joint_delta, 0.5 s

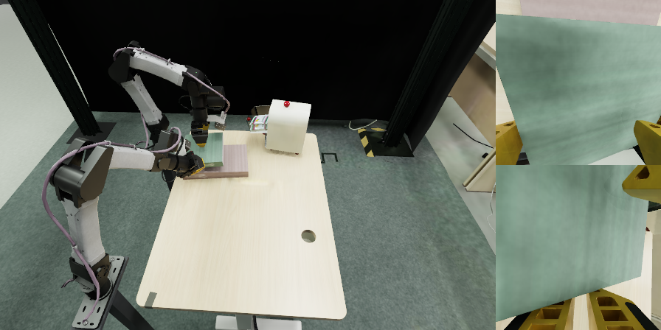R joints 70 111 66 0 19 -45, 215 138 76, 53 52 -68, 75 10 66, 9. L joints -1 74 52 -65 15 -9, 207 264 109, 4 -25 -97, 13 -96 25, 94. Camera 444 -575 836, -5 69 -72, 100 6 0

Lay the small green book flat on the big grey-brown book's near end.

R494521471572467479501 L506493431561550492501
